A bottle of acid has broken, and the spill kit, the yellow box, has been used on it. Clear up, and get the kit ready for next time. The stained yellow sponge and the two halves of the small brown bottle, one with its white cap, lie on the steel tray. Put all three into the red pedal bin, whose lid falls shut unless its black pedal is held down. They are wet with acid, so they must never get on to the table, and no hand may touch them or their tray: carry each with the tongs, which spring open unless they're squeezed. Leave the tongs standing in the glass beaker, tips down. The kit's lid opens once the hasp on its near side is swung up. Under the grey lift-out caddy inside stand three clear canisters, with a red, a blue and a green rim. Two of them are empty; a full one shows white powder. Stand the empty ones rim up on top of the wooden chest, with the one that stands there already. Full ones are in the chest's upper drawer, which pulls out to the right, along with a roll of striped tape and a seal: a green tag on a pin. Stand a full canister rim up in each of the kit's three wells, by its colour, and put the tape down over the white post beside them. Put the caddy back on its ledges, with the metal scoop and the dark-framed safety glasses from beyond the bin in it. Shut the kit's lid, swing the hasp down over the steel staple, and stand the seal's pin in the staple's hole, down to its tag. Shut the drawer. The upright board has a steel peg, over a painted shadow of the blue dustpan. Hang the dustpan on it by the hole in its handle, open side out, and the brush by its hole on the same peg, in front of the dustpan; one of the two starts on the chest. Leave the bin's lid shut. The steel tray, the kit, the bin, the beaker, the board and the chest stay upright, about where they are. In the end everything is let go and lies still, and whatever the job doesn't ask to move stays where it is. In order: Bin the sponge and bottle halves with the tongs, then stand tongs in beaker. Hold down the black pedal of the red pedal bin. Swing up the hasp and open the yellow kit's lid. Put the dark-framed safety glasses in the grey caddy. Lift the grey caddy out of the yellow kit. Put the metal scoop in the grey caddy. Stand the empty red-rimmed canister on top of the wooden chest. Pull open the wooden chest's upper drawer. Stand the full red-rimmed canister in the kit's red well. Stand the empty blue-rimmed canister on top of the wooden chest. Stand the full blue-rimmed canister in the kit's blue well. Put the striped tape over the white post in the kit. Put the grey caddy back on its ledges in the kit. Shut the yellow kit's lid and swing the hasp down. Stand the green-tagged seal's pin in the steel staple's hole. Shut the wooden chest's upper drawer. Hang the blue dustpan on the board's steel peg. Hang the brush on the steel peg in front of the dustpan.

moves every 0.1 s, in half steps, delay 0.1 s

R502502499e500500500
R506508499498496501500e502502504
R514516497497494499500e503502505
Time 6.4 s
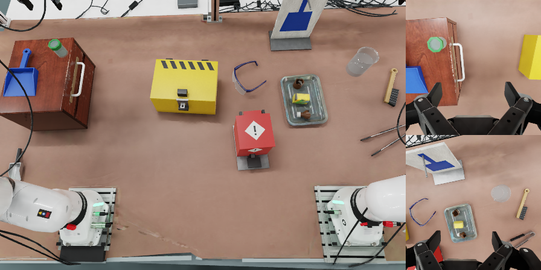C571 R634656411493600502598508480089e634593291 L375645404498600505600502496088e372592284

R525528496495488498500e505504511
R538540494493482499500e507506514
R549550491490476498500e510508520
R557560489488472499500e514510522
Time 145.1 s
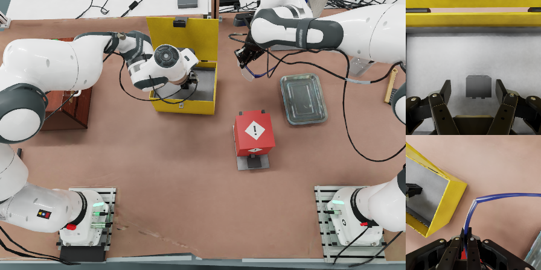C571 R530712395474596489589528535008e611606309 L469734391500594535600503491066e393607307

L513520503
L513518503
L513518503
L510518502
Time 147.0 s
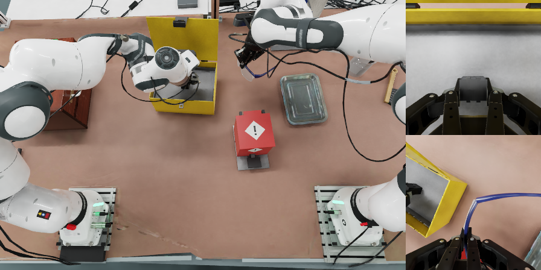C571 R530712395474596489589528535008e611606309 L471737391503594534600501491035e393609309

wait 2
L497480499
L497462499
L499442498
L498426496
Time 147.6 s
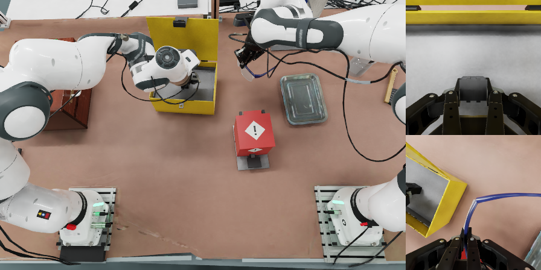C571 R530712395474596489589528535008e611606309 L471735392502594535600501491035e393608308

L495400494
L494380492
L495372476
L494372462
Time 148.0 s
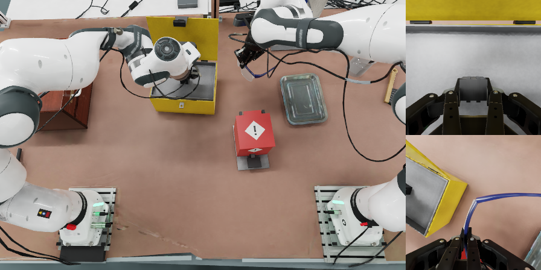C571 R530712395474596489589528535008e611606309 L472721392501594535600502492035e391603302

L497406432
L495440406
L491474397
L485492391
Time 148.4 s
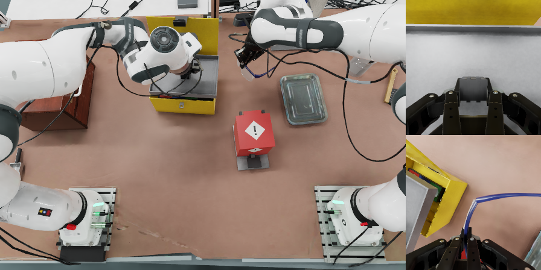C571 R530712395474596489589528535008e611606309 L475709384503593536600501491035e389598293

L483498390
L486498388
L487496412
L490492413
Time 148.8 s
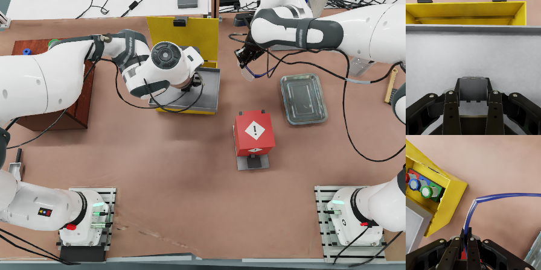C571 R530712395474596489589528535008e611606309 L475709370501594535599502490035e389594285

L492492410
L494492400
L492494417
L491492415
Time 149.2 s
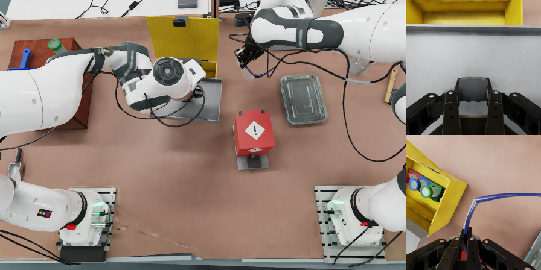C571 R530712395474596489589528535008e611606309 L477709360501594534599502490035e388592279

L492492412
L493494403
L492494421
L491500420
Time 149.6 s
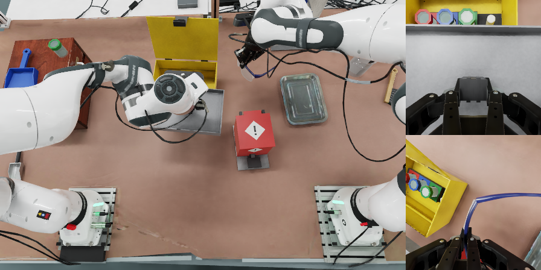C571 R530712395474596489589528535008e611606309 L478709348501594534599502490035e388591271

L490506418
L492512417
L492536426
L491556437
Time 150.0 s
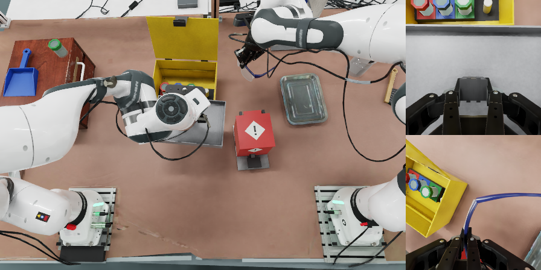C571 R530712395474596489589528535008e611606309 L480711335501594534599502490035e387590265

L487562457
L488576477
L494590488
L501606493496500496490
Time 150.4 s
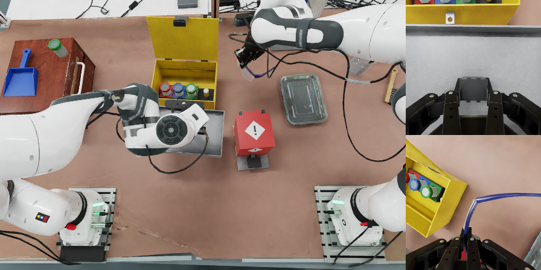C571 R530712395474596489589528535008e611606309 L478718330501593537600503491035e388590266

L504590494491500496490
L505594493488500495490
L508594498490502494490
L512576501495502494490
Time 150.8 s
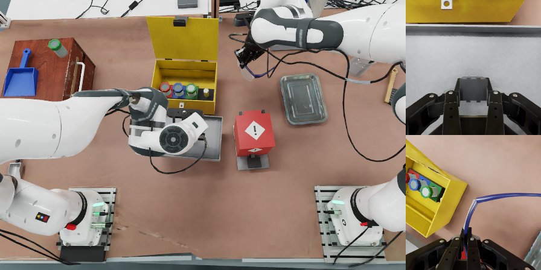C571 R530712395474596489589528535008e611606309 L476732330500593538600503491035e392593278

L513578495493500495490
L516574492493502495490
L517556489494502496490
L516554487494502496490
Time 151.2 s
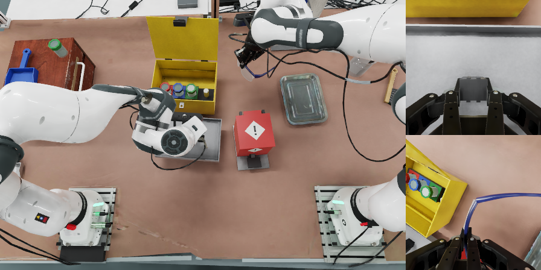C571 R530712395474596489589528535008e611606309 L476742330501593537600502492035e395597287

L515548490494502496490
L513540491496502496490
L512538489494502496490
L512534487494502496490
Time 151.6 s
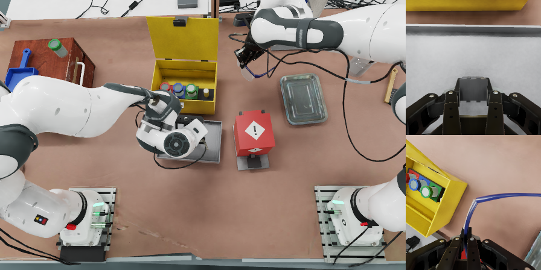C571 R530712395474596489589528535008e611606309 L476747331501593537600503492035e398600292

L512532487494502496490
L512530487496502496490
L512530487496502496490
L511526486494502496490
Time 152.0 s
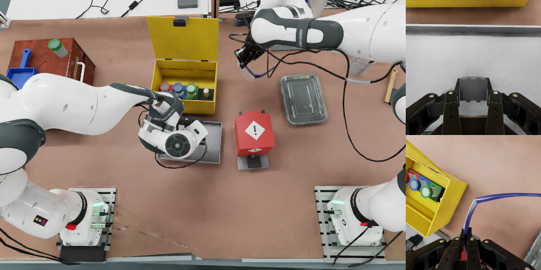C571 R530712395474596489589528535008e611606309 L477750331501593537600503492035e400602295

L511524486494502496490
L511524486494502496490
L509518487496502496490
L509516487494502496490
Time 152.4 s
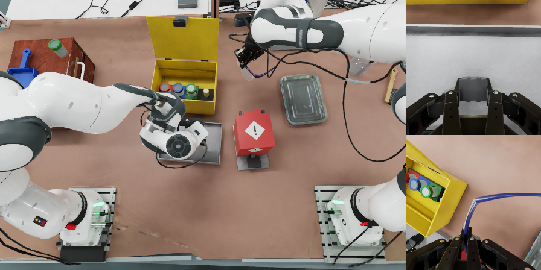C571 R530712395474596489589528535008e611606309 L477753331501593537600503492035e401603296

L509512487494502496490
L509508487494502496490
L508508485496502496490
L508508485494502496490
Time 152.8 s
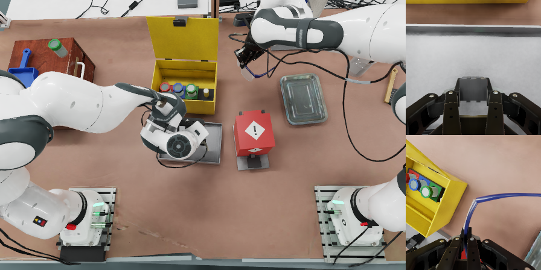C571 R530712395474596489589528535008e611606309 L477753331501593537600502492035e401604297

L506508486496502496490
L502508490
L499504494
L498502496
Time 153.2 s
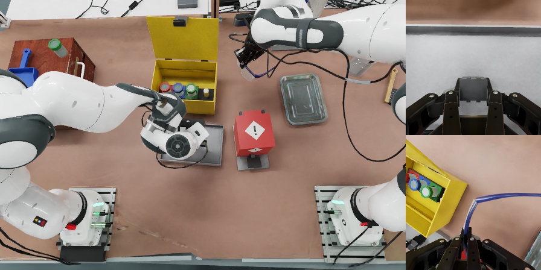C571 R530712395474596489589528535008e611606309 L478754329503594535600500491035e402604297

hold
hold
hold
hold
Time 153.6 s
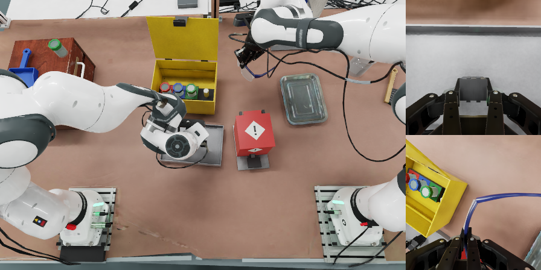C571 R530712395474596489589528535008e611606309 L478754329503594535600500491035e402604298

hold
L496498500
L496498500
L497498499
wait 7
L498498501500500500525
L498498501500500500525
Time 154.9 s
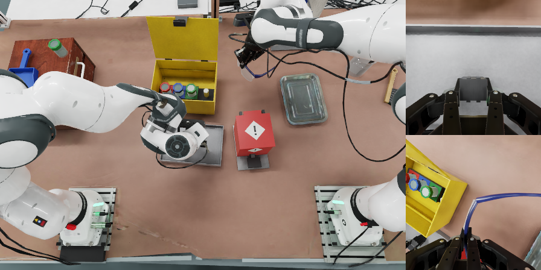C571 R530712395474596489589528535008e611606309 L478755329503594535600500491035e402604298

L498498501500500500525
L498498501501500502517
L496498502
L496498502
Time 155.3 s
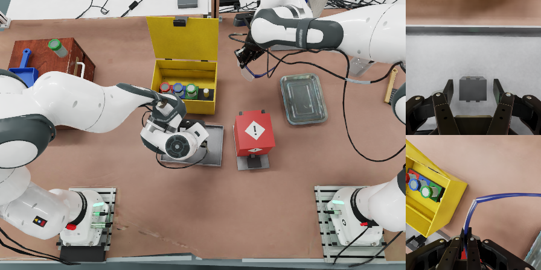C571 R530712395474596489589528535008e611606309 L478754329503594534600500491060e402604298

L496498502
L496498500
L496500500
L496500500
L496500500
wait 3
L499472498
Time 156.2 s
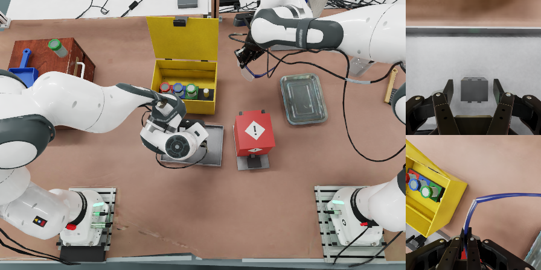C571 R530712395474596489589528535008e611606309 L478754329503594535600500491060e401604297

L501444497
L491418505497494499500
L477402512496490497500
L467404519496488497500
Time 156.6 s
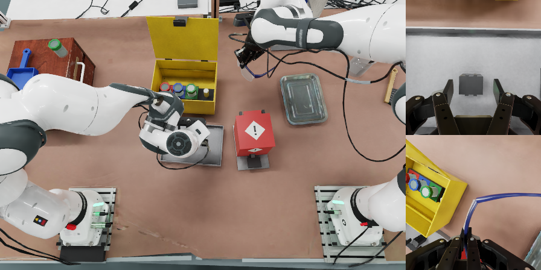C571 R530712395474596489589528535008e611606309 L479746328502595532600500494060e398600291

R487496482500504500493 L448416526494480496495
R475494463502508499493 L435428531491472496495
R473494460502508499493 L442448527493474495495
R466492441503512496493 L443454529493474495500
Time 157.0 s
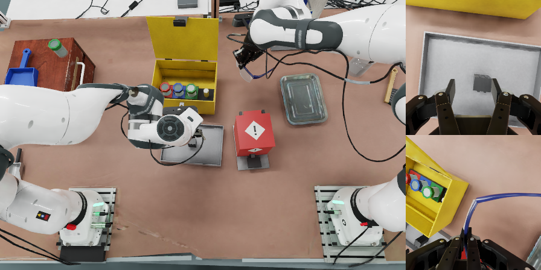C571 R527712392474596489590529532008e610606308 L471734332499596528600499506055e391594280

R465490426504514496493 L447456529490472494500
R462488416504518496493 L447454529490470494500
R461486410505518493493 L444450535490470494500
R465486408505518493493 L444448535490470494500
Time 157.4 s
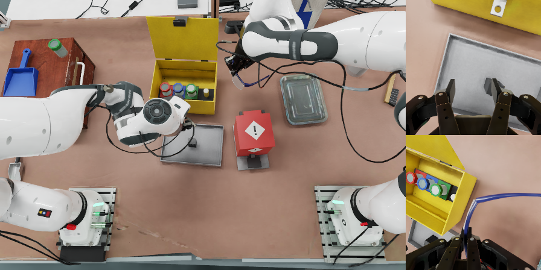C571 R519711382474596491593527525008e609604304 L462729335498598521597498522055e387591271

R466486410505518493493 L443446538491470496500
R480490434506514495493 L458458532496478496500
R481492436506514495493 L460460531494478496500
R478492435506516495493 L458460528491474496500
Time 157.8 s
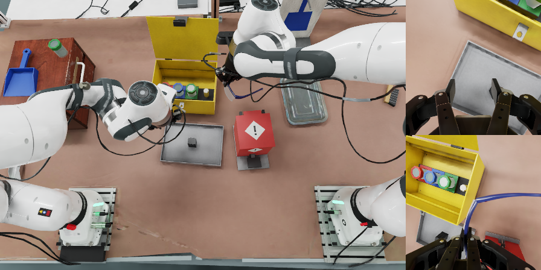C571 R512709372476597493595525518008e607601298 L455723339497599517594497535055e385590264

R471490425506518495493 L451456532488472495500
R478492439505512497493 L463462530493478495500
R473492438505512497493 L463460532493478495500
R469494439505514497493 L461458533490476494500
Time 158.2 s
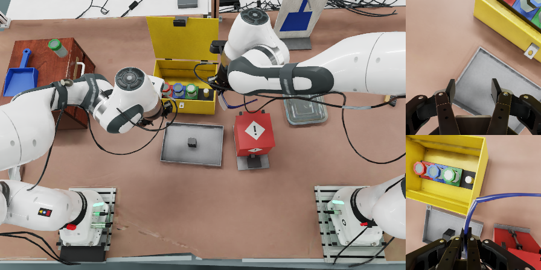C571 R506708361477597495597523510008e606599294 L447718342496599511587498549055e382589259

R461498432506516495493 L454452537487472493500
R470498446505512497493 L466458535490478494500
R461502446505512497493 L464456536490478494500
R457506450505512497493 L463456532490476494500
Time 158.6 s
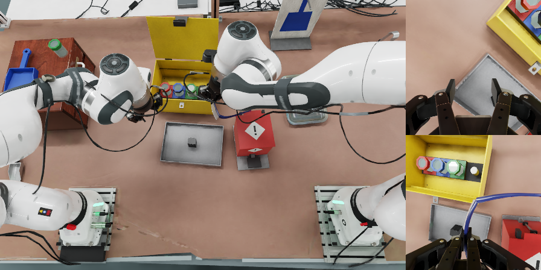C571 R499708353479598497598521504008e605599292 L441713344497600506581499559055e380589256

R446510447505514497493 L455454536488472495500
R454510458504510498493 L465460533491478496500
R442518464503510501493 L463460532491474496500
R432526472503510501493 L459462530491470496500
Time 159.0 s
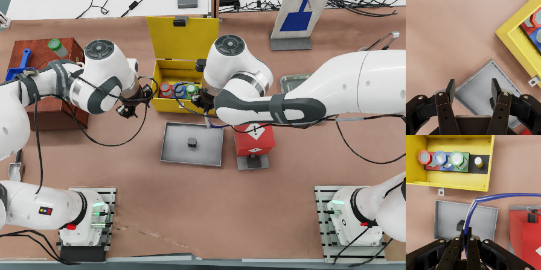C571 R492708344480598500598520497008e601600290 L433708347498600501572501569055e379589254

R417532473502510499493 L448458531491466496500
R427530481502506499493 L460466527493472495500
R420534484502506499493 L457466526494470496500
R416536489503506501493 L452466524494468496500
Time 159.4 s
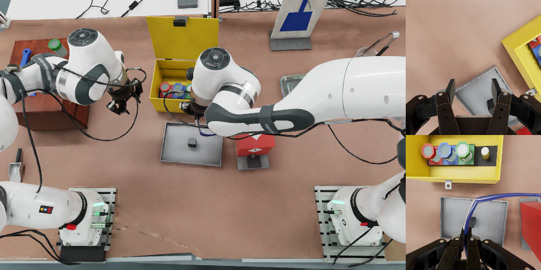C571 R484711339480598501598520493008e597602291 L427705349500600497563502577055e378589252

R407538489503508501493 L443462524493464499500
R425532493503506501493 L454468523495472498500
R420536493502506499493 L451468523495470498500
R418540492502506499493 L446470521496468500500
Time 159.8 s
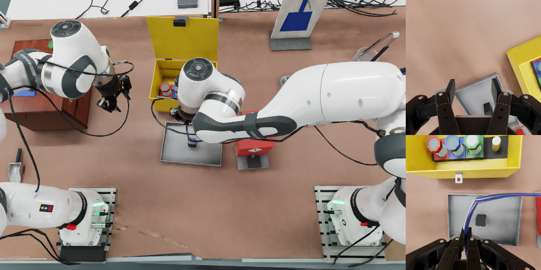C571 R474715335480598501597520489008e590607293 L419701350501600494552505585055e377589250

R410542490504508498493 L436468519496462500500
R427536492504506498493 L449474519497470499500
R434552493 L441474516498468501500
R440564497503504496493 L430476513497464504500
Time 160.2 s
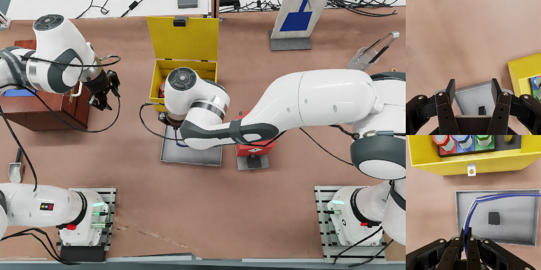C571 R462720332480598502597521485008e582615294 L410698351502600492537506592055e376590247

R445570498 L424478509497462504500
R456580502 L409478506499460507500
R466588504 L400482501500458509500
R477580507 L403484500501462511500e514508470
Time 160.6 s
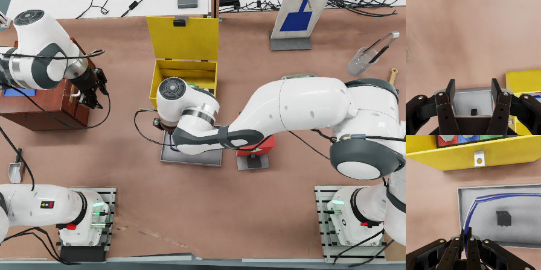C571 R457730331481598502597519483008e576622295 L400695351503600491519509598055e376590244

R482572509 L397486496502460513500e516508470
R485564510 L392488494503458514500
R486554507 L398488493503462514500
R486548507 L395488492501460515500
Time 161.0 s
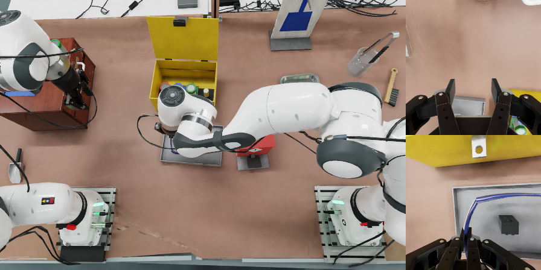C571 R457739331482598502597518483008e573627297 L389694350502600491502509600055e378591240

R487546505 L393488492501460515500
R487542505 L398488493501462515500
R487540505 L395488492503460514500
R488536506 L390486491501458515500
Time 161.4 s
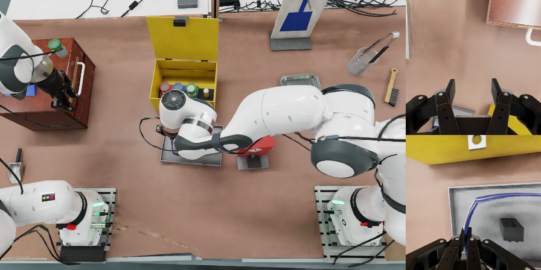C571 R456746331482598502597518483008e571630297 L375692348499600491481508598055e380592237

R488532506 L397486491500462513500
R488530506 L394486491500460513500
R488528506 L392486490500460513500
R488524506 L396486490500462513500
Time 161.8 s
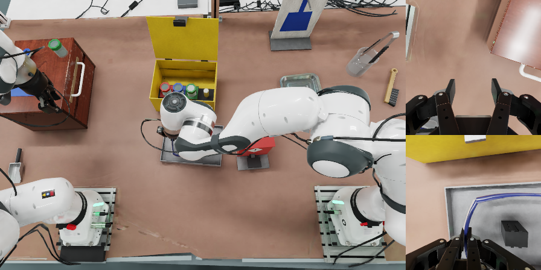C571 R456749331482598502597518483008e570632298 L362691346497600491462507592055e382593236

R488522506 L394490486500460513500
R489522505 L392492485500460513500
R489520505 L396494485500462513500
R489516505 L393500483499462512500
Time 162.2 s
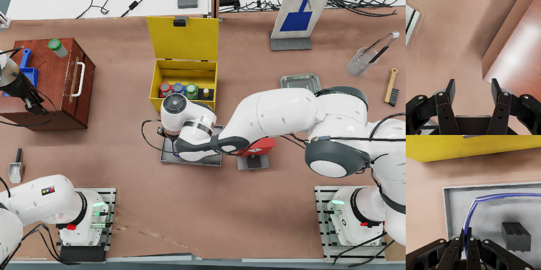C571 R456751331482598502597518483008e569633298 L349691343495599490445506584055e384593237

R489514505 L390506482499460512500
R489510505 L387510481499460512500
R489510505 L387520481498462510500
R490510503 L388528483498462510500
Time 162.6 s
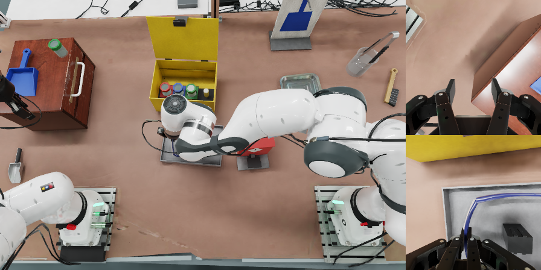C571 R456752332481598502597519483008e569633298 L338691339494599489432505573055e385593238

R492508502 L386536483497462508500
R496504502 L406534491497472508500
L406540491495474507500
L402546489494472505500
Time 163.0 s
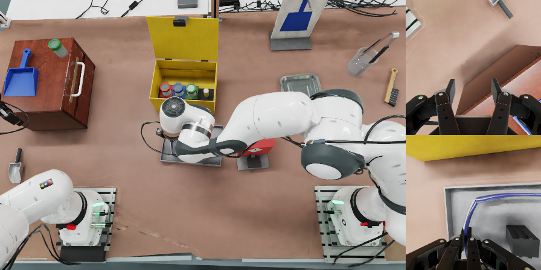C571 R455753332481598504597519484008e568635297 L325695334495599488420503560055e385592241

L395550483494470505500
L407546489496474504500
L405550485495474503500
L402552484493474504500
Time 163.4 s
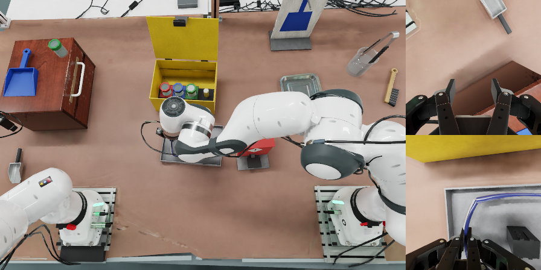C571 R455753332481598504597519484008e568635297 L317699330497599486414504550055e383591245

L395556479493472504500
L407548484493476504500
L406552483493476504500
L403556482494474505500
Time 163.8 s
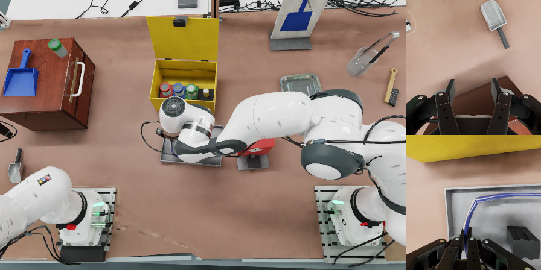C571 R455753332481598504597519484008e568635297 L307707325500599485408506538055e378589251

L395560479494470505500
L407552484493476504500
L408560482491474505500
L407568480490474507500
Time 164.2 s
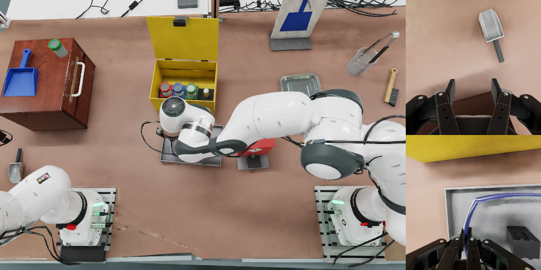C571 R455753332481598504597519484008e568635297 L299713321502599484404506526055e372589257

L404576474490472507500
L407584471490470507500
L411584471490472507500
L422570479492478506500
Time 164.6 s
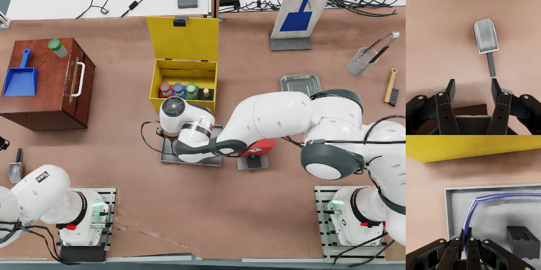C571 R455753332481598504597519484008e568635297 L291723316502598483401505512055e366589263

L431562483492482506500
L435554486492484506500
L440546488492486506500
L442544487492488506500
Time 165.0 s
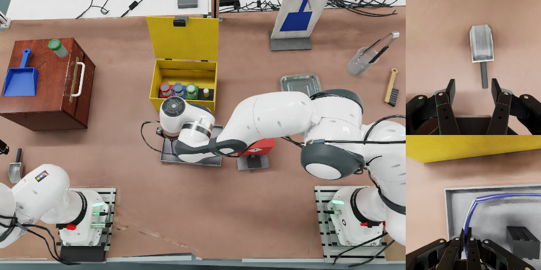C571 R455753332481598504597519484008e568635297 L288729314503598482400504504055e360589267

R503498496 L444540488495490507500
L445538489495492507500
L447538489494492505500
L450536489494492505500
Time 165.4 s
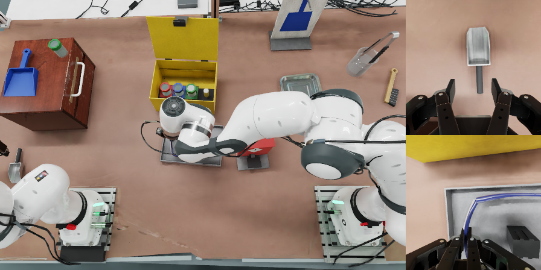C571 R455753332481598504597519484008e568635297 L285733312503598481400503499055e357590269

L450536489494492505500
L450536489494494505500
L453532490494494505500
L455528491494496505500
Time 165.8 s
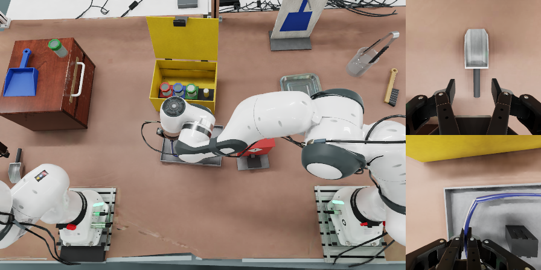C571 R455753332481598504597519484008e568634297 L284735311504598481400503496055e355591270

L457524495494498505500
L458522497494498505500
L460520496494498505500
L460520496494500505500
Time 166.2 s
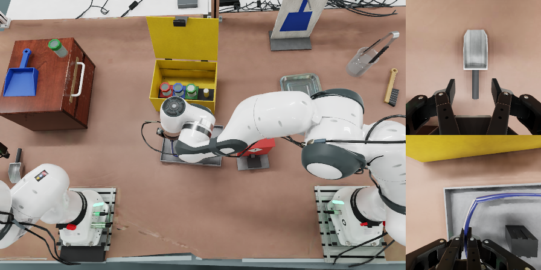C571 R455753332481598504597519484008e568634297 L283735311503598481400502495055e353591272

L467522497
L480520497
L492518497
L499510498
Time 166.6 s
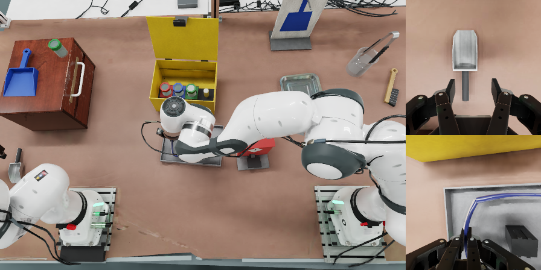C571 R455753332481598504597519484008e568634297 L278738311501598478400500495055e350592274

hold
L504494498
L504492500
L504492500
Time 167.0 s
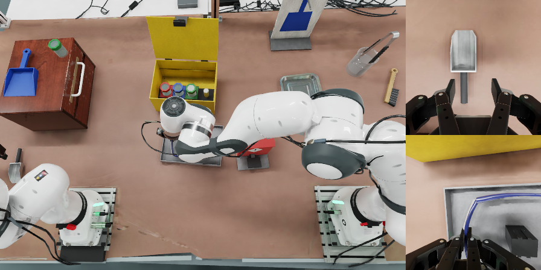C571 R455753332481598504597519484008e568634297 L278739311502598478400501495055e349593275

L504492498
L504492498
L504492498
L504492500
L504492498
L505494497
L507498496
L509500495
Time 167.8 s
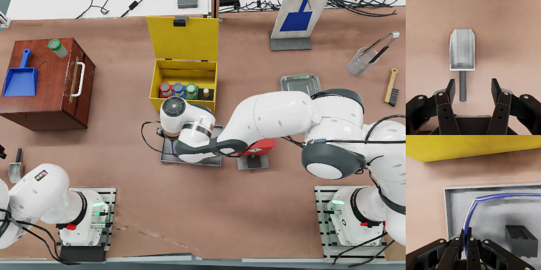C571 R455753332481598504597519484008e568634297 L277738311501598479400500495055e350592274

L509502495
L507502496
L505500497
hold
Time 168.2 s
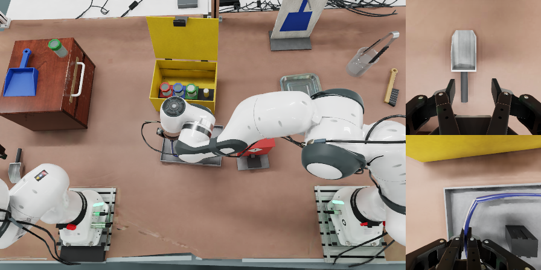C571 R455753332481598504597519484008e568634297 L278738310501598478400500495055e350592274

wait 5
L511508517
L523518533
L527532540
L528546542
